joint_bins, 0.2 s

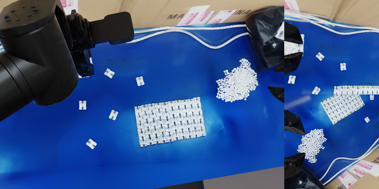R joints 28 -57 3 -134 -4 56 42, 266 -285 141, 18 29 -94, 86 -51 0, 44. L joints -42 45 -75 -105 5 52 -43, 366 134 70, 2 -26 -96, -100 -8 0, 19. Camera 184 179 851, 11 -20 -97, -14 -97 19

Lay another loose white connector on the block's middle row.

128 128 128 128 128 128 128 121 128 139 127 136 127 108 125 33
